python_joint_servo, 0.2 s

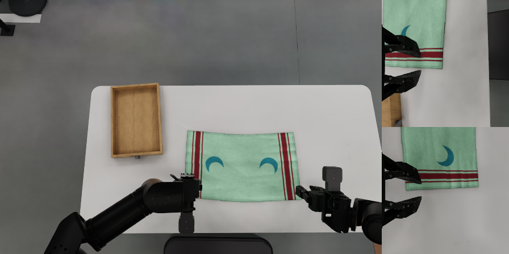R joints -32 -68 59 -115 -115 34 -57, 388 -278 50, 34 -1 -94, -1 -100 1, 35. L joints -52 49 -76 -105 -47 -33 -73, 399 161 51, 17 0 -99, 0 100 0, 35. Camera 338 150 1099, 26 1 -97, 2 -100 0
right.servo_j([-0.555, -1.190, 1.029, -2.014, -2.009, 0.597, -0.988])
right.gripper.move(0.035)
left.servo_j([-0.900, 0.859, -1.326, -1.832, -0.815, -0.568, -1.265])
left.gripper.move(0.035)

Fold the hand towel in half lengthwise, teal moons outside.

right.servo_j([-0.558, -1.184, 1.029, -2.008, -2.010, 0.599, -0.988])
right.gripper.move(0.036)
left.servo_j([-0.901, 0.859, -1.327, -1.831, -0.814, -0.568, -1.265])
left.gripper.move(0.036)
